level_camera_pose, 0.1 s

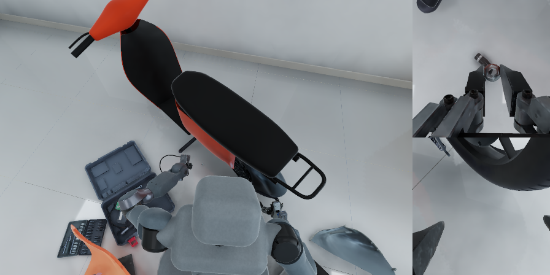R 404 1419 376, -14 59 80, 98 -1 18, 101. L -131 1458 655, 9 84 53, 98 1 -19, 16. Camera 1515, 0 86 52, 100 0 0
R601855344486559580598499518101 L467865414509584553598501481016

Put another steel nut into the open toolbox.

L464864405509585553599500484000
